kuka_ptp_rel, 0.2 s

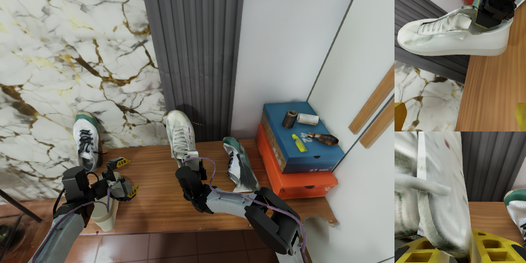R joints 47 118 75 23 53 9, 455 -16 163, 97 -13 -21, -11 -99 13, 17. L joints 9 77 48 1 57 77, 364 225 231, 60 -76 -25, -59 -21 -78, 94. Camera -56 4 872, 69 -5 -72, -8 -100 -2

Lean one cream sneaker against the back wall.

R: PTP_REL {A1 -1.16, A2 2.43, A3 2.35, A4 2.97, A5 -0.96, A6 1.85}
R: GRIP(0.0)
L: PTP_REL {A1 0.00, A2 0.00, A3 0.00, A4 0.16, A5 0.01, A6 0.00}
L: GRIP(94.4)
